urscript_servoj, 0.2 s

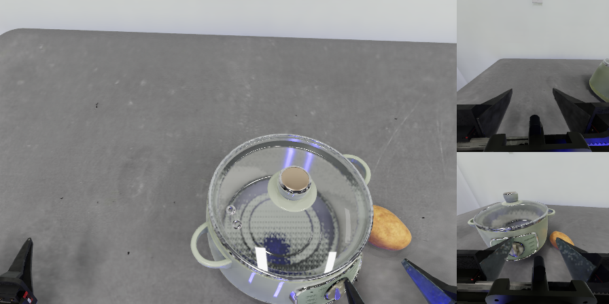R joints 10 1 0 -11 -12 0, 227 -228 124, 90 37 -23, 36 -93 -7, 88. L joints 1 0 1 -11 0 -1, 239 295 131, 98 -2 -22, -2 -100 2, 88. Camera 75 -35 606, 58 3 -81, 5 -100 0
servoj([0.1798, 0.0089, -0.0003, -0.1925, -0.2088, 0.0070]) # right
rq_move(0) # right
servoj([0.0095, -0.0066, 0.0106, -0.2006, 0.0007, -0.0187]) # left
rq_move(0) # left

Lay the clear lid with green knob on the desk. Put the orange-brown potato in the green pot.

servoj([-0.0225, 0.1428, 0.0371, -0.1678, -0.4351, -0.0736]) # right
servoj([-0.1020, 0.0701, 0.0346, -0.1660, -0.0820, -0.0277]) # left
